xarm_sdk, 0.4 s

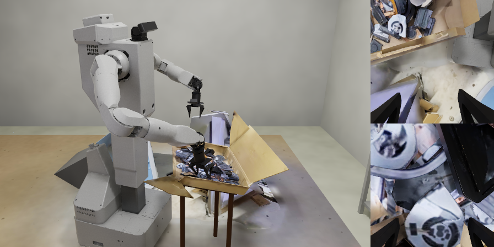R 521 -162 60, 15 15 -98, 93 -36 9, 76. L 329 276 222, 6 -38 -92, -99 -16 1, 63. Camera 961 -1655 914, -32 88 -34, 94 34 0
right.set_servo_cartesian([520.8, -161.6, 60.3, 175.0, -11.0, 70.0])
right.set_gripper_position(722)
left.set_servo_cartesian([328.7, 276.4, 222.4, 179.6, -22.6, -80.4])
left.set_gripper_position(599)

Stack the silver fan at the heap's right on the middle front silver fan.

right.set_servo_cartesian([523.1, -163.0, 62.2, 174.9, -11.0, 69.9])
right.set_gripper_position(723)
left.set_servo_cartesian([308.8, 287.9, 235.8, 179.9, -23.7, -79.9])
left.set_gripper_position(607)
